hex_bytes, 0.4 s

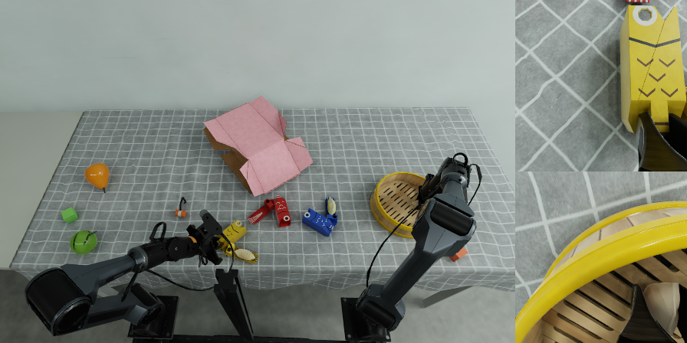R 523 909 484, 0 100 1, -30 1 -95, 22. L -145 893 349, 42 83 36, 66 -1 -75, 12. Camera 939, -2 82 57, 100 2 0

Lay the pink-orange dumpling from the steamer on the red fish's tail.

80E7EA7F7800800800FFF800800800800800800FFF
